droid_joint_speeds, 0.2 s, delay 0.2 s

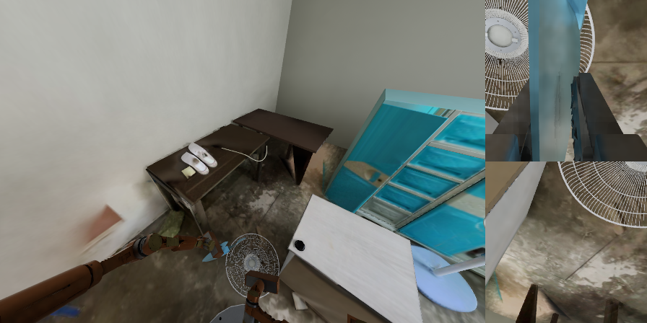R joints 122 -113 -125 -41 141 -69 83, 379 -133 479, 38 -33 -86, 23 94 -26, 66. L joints 28 95 49 -23 -146 7 -144, 558 162 370, 21 -28 -94, 82 57 1, 7. Base. Camera 207 -1 1459, 76 0 -65, 0 -100 0

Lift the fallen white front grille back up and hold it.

[0.00, 0.00, 0.00, 0.00, 0.00, 0.00, 0.00, 0.22, -0.19, -0.33, -0.08, -0.77, 0.07, -0.51, 0.15, 1.00, 0.000, 0.000, 0.00]
